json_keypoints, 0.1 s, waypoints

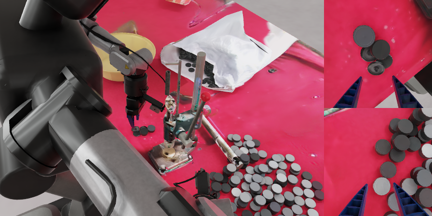R 293 -288 41, 35 35 -87, 87 -47 16, 44. L 237 158 50, -9 -11 -99, -67 -73 14, 49. Camera 5 -554 863, 32 63 -70, 89 -45 0
{"right": {"points": [251.6, -330.1, 145.2, 265.3, -272.9, 35.8, 320.7, -302.5, 45.8]}, "left": {"points": [248.3, 171.2, 168.8, 214.1, 133.0, 54.9, 260.3, 183.7, 45.1]}}

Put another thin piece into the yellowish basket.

{"right": {"points": [204.8, -313.8, 179.1, 217.6, -254.8, 70.6, 270.4, -291.1, 76.1]}, "left": {"points": [247.3, 167.2, 140.4, 210.7, 131.6, 26.3, 259.6, 180.7, 16.8]}}
